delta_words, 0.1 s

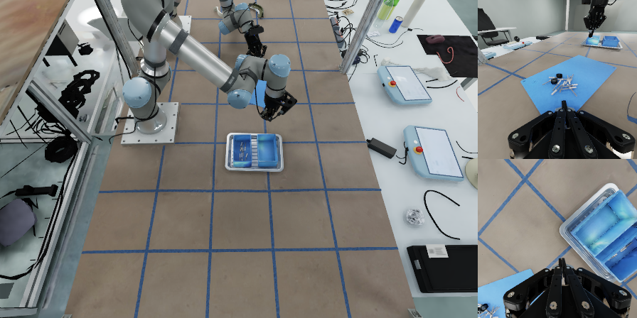R 141 909 707, 0 100 0, -69 0 -72, 4. L 126 977 1155, 36 56 -75, -90 0 -43, 0. Camera 993, 0 88 48, 100 0 0

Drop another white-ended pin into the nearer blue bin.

R left 72 down 1 near 88 cw 19 close 4
